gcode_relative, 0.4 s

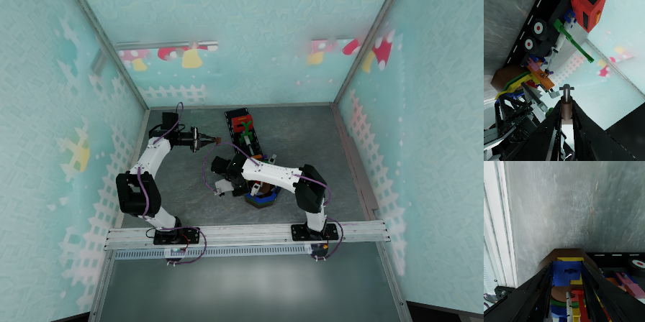R 172 26 98, 2 2 -100, 97 24 3, 38. L 360 132 222, 19 -91 -36, 73 -12 67, 14. Camera -148 6 953, 48 0 -88, -2 -100 -1

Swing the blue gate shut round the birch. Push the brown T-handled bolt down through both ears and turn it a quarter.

T1 G91 G1 X0.5 Y0.7 Z0.1 A-0.3 B0.0 C0.0 S0.0
T2 G91 G1 X0.6 Y0.2 Z-0.4 A-0.2 B0.1 C0.1 S0.0
